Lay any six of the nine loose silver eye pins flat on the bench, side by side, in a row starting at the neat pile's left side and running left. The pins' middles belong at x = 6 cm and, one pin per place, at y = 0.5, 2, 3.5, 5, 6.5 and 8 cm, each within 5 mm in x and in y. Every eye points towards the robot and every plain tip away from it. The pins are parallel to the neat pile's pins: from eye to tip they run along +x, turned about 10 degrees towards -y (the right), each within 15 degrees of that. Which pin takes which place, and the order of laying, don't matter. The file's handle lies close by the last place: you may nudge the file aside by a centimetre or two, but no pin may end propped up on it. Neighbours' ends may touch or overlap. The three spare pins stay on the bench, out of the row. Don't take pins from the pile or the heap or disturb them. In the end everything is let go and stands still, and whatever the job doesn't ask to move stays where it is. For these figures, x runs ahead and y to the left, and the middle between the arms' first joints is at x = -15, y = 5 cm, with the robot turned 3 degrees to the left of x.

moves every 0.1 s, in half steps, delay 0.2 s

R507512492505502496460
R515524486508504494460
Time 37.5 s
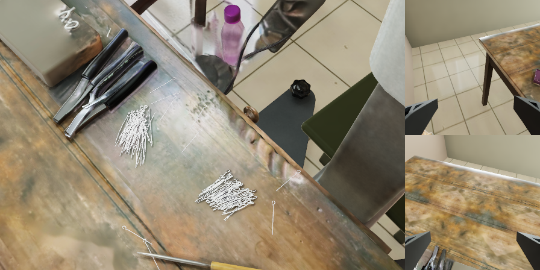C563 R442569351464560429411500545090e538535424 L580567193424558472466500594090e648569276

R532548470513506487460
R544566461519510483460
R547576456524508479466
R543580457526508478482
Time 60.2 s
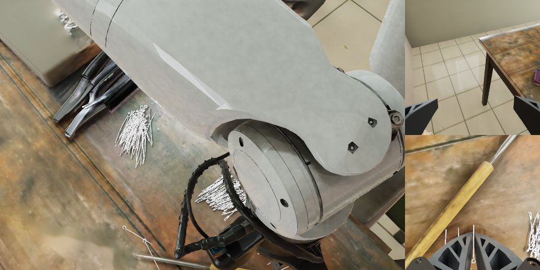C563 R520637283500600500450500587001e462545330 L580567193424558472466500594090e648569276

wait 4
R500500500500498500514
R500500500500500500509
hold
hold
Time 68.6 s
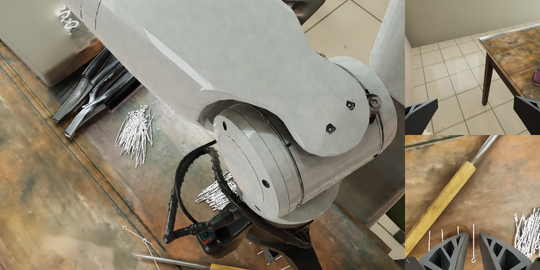C563 R518638286500600500450500587011e460545334 L580567193424558472466500594090e648569276

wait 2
R498482504500496500500
R496464508500494500500
R473464534498484501500
R451474561498476501500
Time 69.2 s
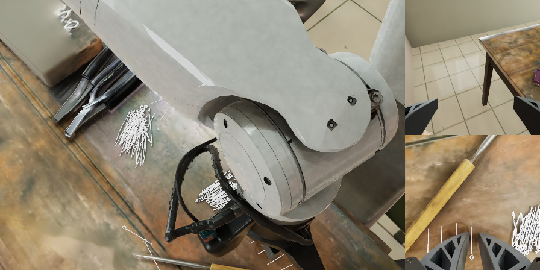C563 R518637287501600501449500586010e460545334 L580567193424558472466500594090e648569276

R438490583501474502500
R436498587500472500500
R438502590500472500500
R437502592501474502500
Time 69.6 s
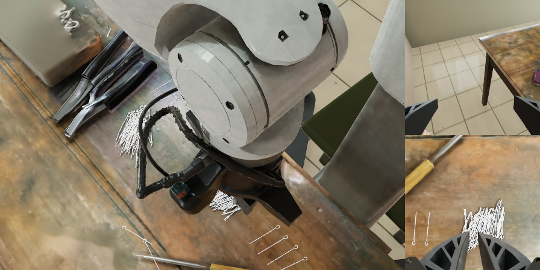C563 R508632299500600500433500574010e456536349 L580567193424558472466500594090e648569276

R441502588501476502500
R442502582500476500500
R452500569502480499500
R459500559500486500500
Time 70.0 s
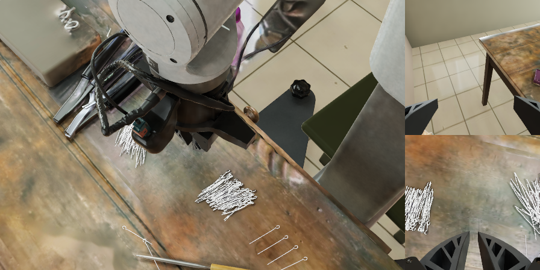C563 R496633316500600500418500558010e457529371 L580567193424558472466500594090e648569276

R472500539500490500500
R481500527500494500500
R489498509
R497498502
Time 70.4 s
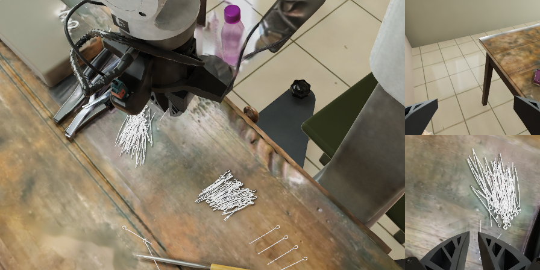C563 R490633327500600501413500549010e462527387 L580567193424558472466500594090e648569276

hold
hold
R497510500501502502500
R498520501502502503500
R500522503
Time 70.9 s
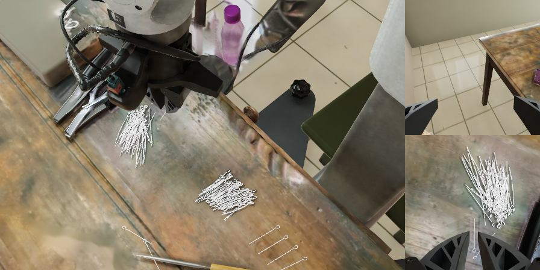C563 R488633328500600500412500548010e463527388 L580567193424558472466500594090e648569276

R500520503502498503500
R500514500
R501510502
R498504501
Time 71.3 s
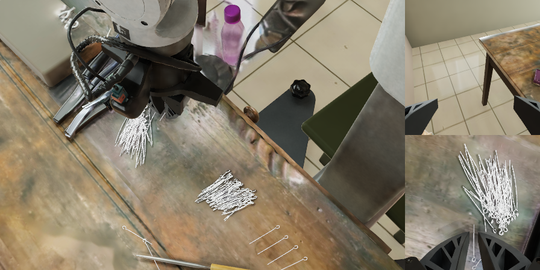C563 R488637328498600501412498548010e461528385 L580567193424558472466500594090e648569276

hold
hold
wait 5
R498504501500502500495
R498504501500502500495
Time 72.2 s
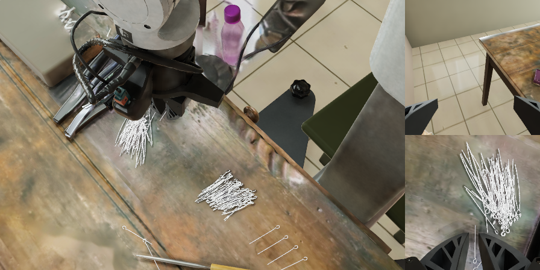C563 R488638328498600501412497547010e461528384 L580567193424558472466500594090e648569276

R497504502501500502495
R494502505
R494502505
R494504505
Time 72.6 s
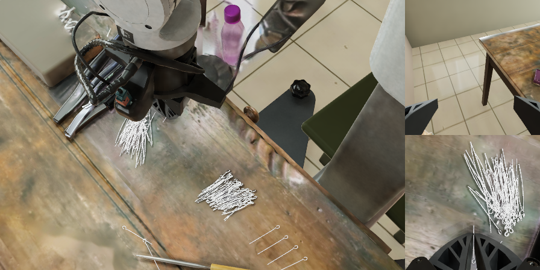C563 R489638328499600501412498547000e461528384 L580567193424558472466500594090e648569276

R495504504
R495498504501502502508
R495492504
R497480502
R499472498
R498480497
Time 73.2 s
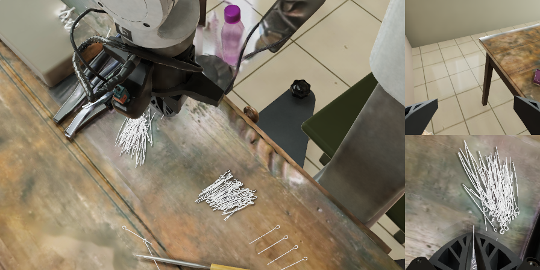C563 R488637329498600502412497548001e461528385 L580567193424558472466500594090e648569276

R498492497
hold
hold
hold
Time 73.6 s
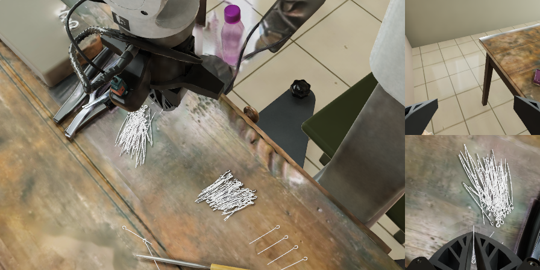C563 R488634328498600502412497548001e462527386 L580567193424558472466500594090e648569276

R513498485498504501500
R526498472499510498500
R552498453499518498500
R564496438500526500500
R576496429499524498500
R576496424498526497500
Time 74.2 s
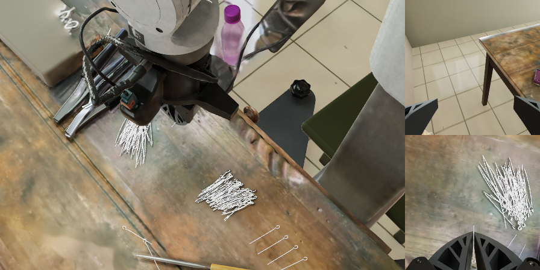C563 R495633322498600502419497559001e458529376 L580567193424558472466500594090e648569276

R576498424498526497500
R573498421497528500500
R557498416499526498500
R540500411499524498500
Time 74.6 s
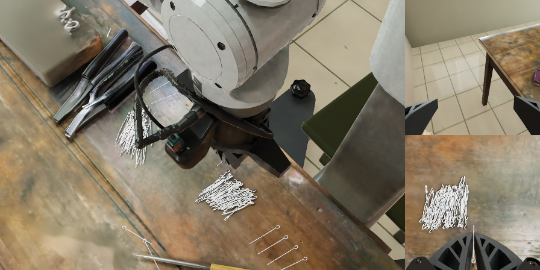C563 R509632307499600501434499575001e455535354 L580567193424558472466500594090e648569276

R512512423497522500500
R501522442497518500500
R497526470500512500500e509508475
R501526489e507504482
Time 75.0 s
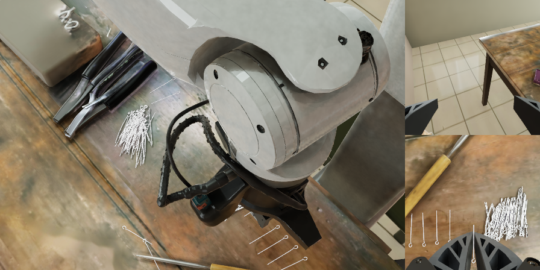C563 R515633291500600500447500585001e458542339 L580567193424558472466500594090e648569276

R500520500
R498512501
R501506502
R500504500
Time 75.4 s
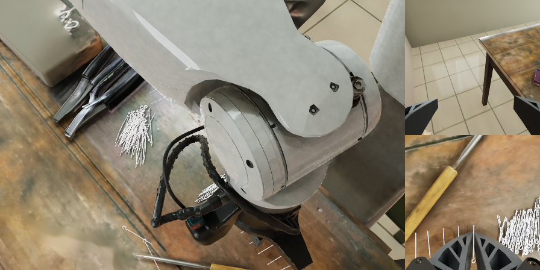C563 R515637289500600500450500587001e459543336 L580567193424558472466500594090e648569276

hold
hold
hold
R500502500500500500514
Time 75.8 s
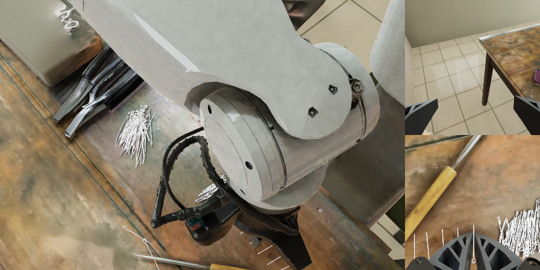C563 R515638289500600500450500587001e459543336 L580567193424558472466500594090e648569276

R500500500500500500509
hold
hold
hold
hold
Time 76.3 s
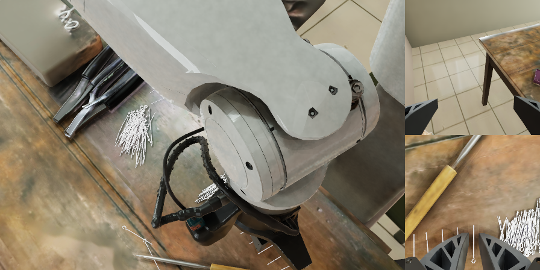C563 R515638289500600500450500587010e459543337 L580567193424558472466500594090e648569276

hold
R498482504
R495464506
R474464535
R456474564498504501500
R443490587
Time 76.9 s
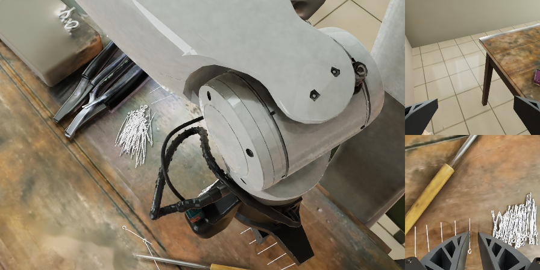C563 R514634291500600500450500586010e458541340 L580567193424558472466500594090e648569276

R441500591500504500500
R441504593502506499500
R443504594502506499500
R443502589500506500500
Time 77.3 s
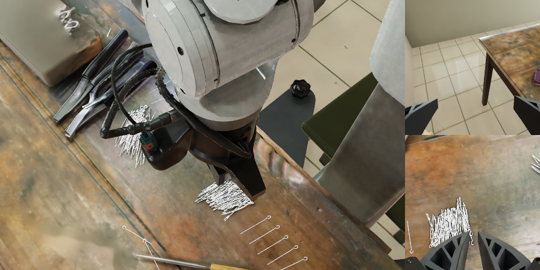C563 R503632307500600500451500587010e456535361 L580567193424558472466500594090e648569276

R446502587500508500500
R455502573500508500500
R463502561
R473500541
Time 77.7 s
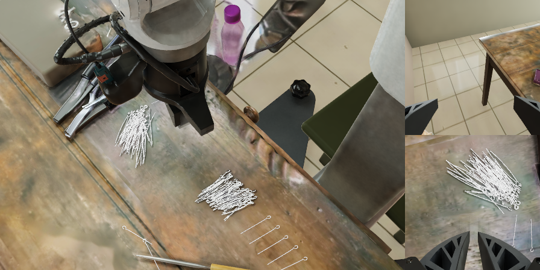C563 R492633324500600500454500589010e462529385 L580567193424558472466500594090e648569276

R481500527
R490500513
R496500505
hold
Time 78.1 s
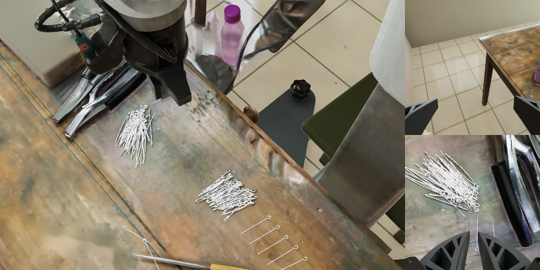C563 R488633332500600500455500589010e468528396 L580567193424558472466500594090e648569276

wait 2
R497510500503500500500
R498522501505500504500
R501524502
R504520502
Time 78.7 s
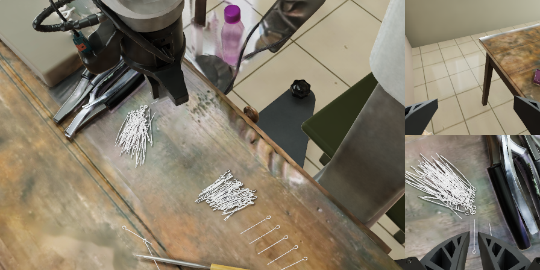C563 R487634332499600501456499590010e468528396 L580567193424558472466500594090e648569276

R501514502
R500510503
R501506502
hold
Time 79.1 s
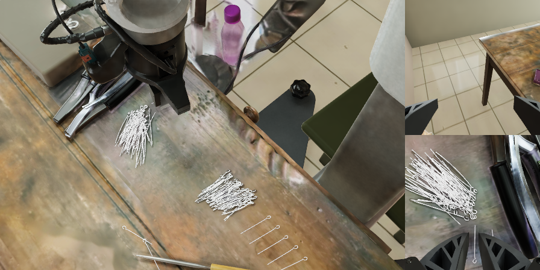C563 R487637332499600502455498589010e466529393 L580567193424558472466500594090e648569276

hold
R500504503
R500504503
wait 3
R500502503
hold
R500502503502502499495
R500502503502502499495
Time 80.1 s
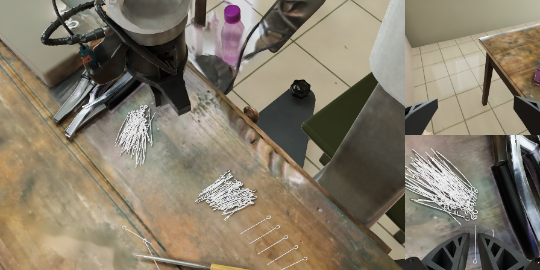C563 R487638332499600502455498589008e465529392 L580567193424558472466500594090e648569276

hold
hold
hold
hold
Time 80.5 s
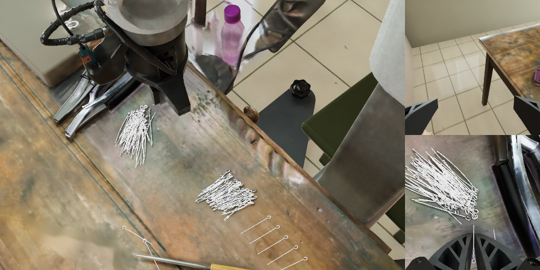C563 R488638332499600502455498590001e465529392 L580567193424558472466500594090e648569276

R498496504
R498492504
R500480500
R500468497
R499478496
R499492496
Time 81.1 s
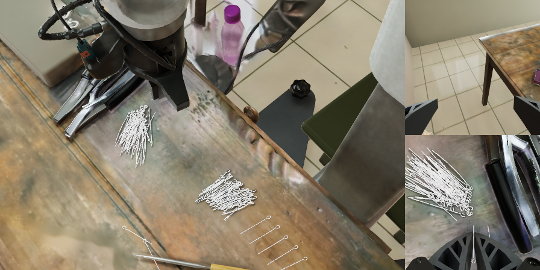C563 R487635333499600503456497590001e466528394 L580567193424558472466500594090e648569276

hold
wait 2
R513498485
R526498472500498500500
R548496448
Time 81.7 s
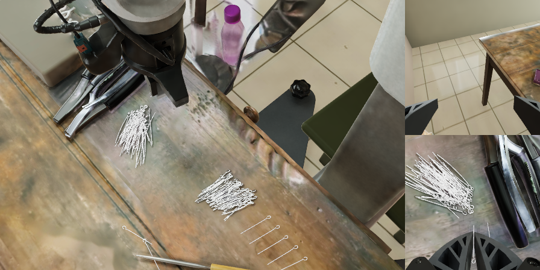C563 R487633332499600503456497590001e466528393 L580567193424558472466500594090e648569276

R563496434499494498500
R573496424497490500500
R574496423499492498500
R576496419498494497500
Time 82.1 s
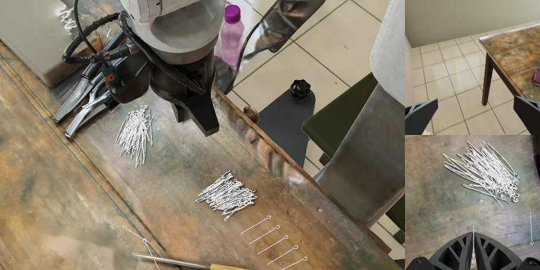C563 R495633323499600502456498590001e460530381 L580567193424558472466500594090e648569276

R572498417497494500500
R557500416499494498500
R541500413499494498500
R512510427
